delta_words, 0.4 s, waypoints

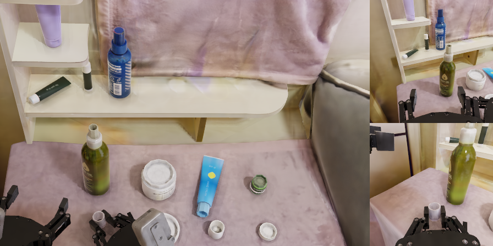R -68 770 397, -71 15 69, 69 -5 73, 18. L -156 660 369, 22 16 96, 97 0 -22, 70. Camera 809, 7 78 63, 100 -9 0

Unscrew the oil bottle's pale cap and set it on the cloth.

R left 6 down 21 near 2 tipnear 2 tipleft 1 close 18 L left 14 up 14 near 14 tipnear 1 cw 1 tipleft 1 open 1
